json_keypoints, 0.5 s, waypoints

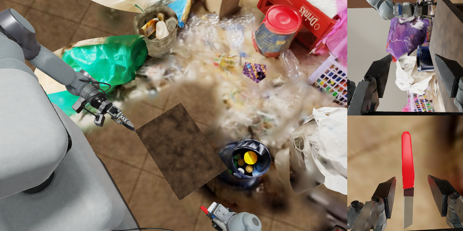R 324 -290 62, -6 20 -98, 95 32 1, 43. L 220 163 245, 32 -95 0, 0 1 -100, 55. Camera 170 -207 1371, 18 27 -95, 84 -54 0
{"right": {"points": [331.7, -313.8, 179.8, 294.7, -299.9, 62.3, 354.0, -279.9, 62.6]}, "left": {"points": [182.2, 276.6, 245.6, 220.4, 163.0, 207.7, 220.3, 162.6, 282.4]}}

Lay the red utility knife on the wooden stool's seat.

{"right": {"points": [326.7, -308.8, 134.1, 289.2, -295.0, 16.8, 348.2, -275.4, 16.7]}, "left": {"points": [182.2, 276.5, 245.9, 220.4, 163.1, 207.5, 220.3, 162.5, 282.6]}}
